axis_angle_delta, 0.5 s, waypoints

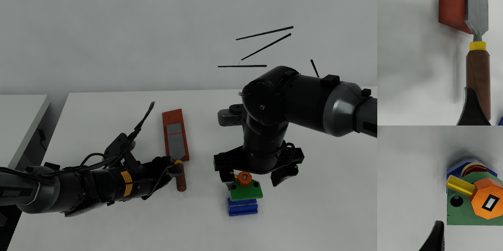R 300 -70 120, 3 3 -100, 7 -100 -2, 78. L 358 89 61, 52 -58 -63, 9 -70 71, 38. Camera 25 29 580, 67 2 -74, -2 -100 -5

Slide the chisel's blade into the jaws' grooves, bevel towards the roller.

right position: 1.1 0.8 -2.2; rotation: -0.87 0.49 0.01 1.2; gripper: 7.8
left position: 1.7 -0.6 -1.5; rotation: 0.27 -0.64 -0.72 0.6; gripper: 3.9
